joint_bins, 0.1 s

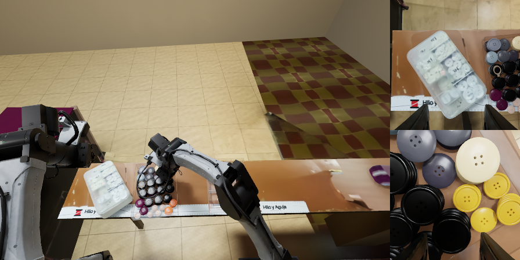R joints 46 133 114 -57 -3 -13, 344 101 59, 13 21 -97, 87 -50 1, 42. L joints 14 78 98 -83 5 12, 279 327 305, 46 1 -89, 0 -100 -1, 43. Camera -53 -2 815, 65 -3 -76, -3 -100 1

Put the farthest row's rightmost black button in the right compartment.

128 128 127 130 128 128 112 128 128 128 128 128 128 110
